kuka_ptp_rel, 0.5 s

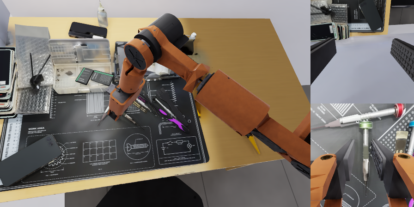R joints 145 -114 -130 -33 21 81 -4, 438 87 18, 10 11 -99, 71 -70 0, 23. L joints -133 -102 -113 116 -134 147 142, 382 391 339, -3 -1 -100, -100 2 3, 73. Camera 200 88 608, 40 -17 -90, -13 -98 13

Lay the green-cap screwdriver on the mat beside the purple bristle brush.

R: PTP_REL {A1 0.40, A2 0.12, A3 -1.03, A4 0.10, A5 1.38, A6 -0.12, A7 -0.11}
R: GRIP(4.1)
